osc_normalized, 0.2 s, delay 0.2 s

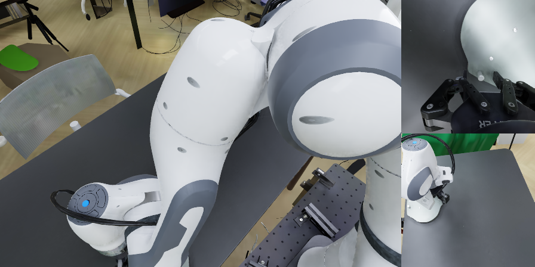R 370 331 34, -1 1 -100, -78 62 1, 60. Camera 132 292 781, 45 -39 -81, -66 -76 0

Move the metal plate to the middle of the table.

[0.002, 0.001, 0.004, 0.003, 0.002, 0.001, 0.99]
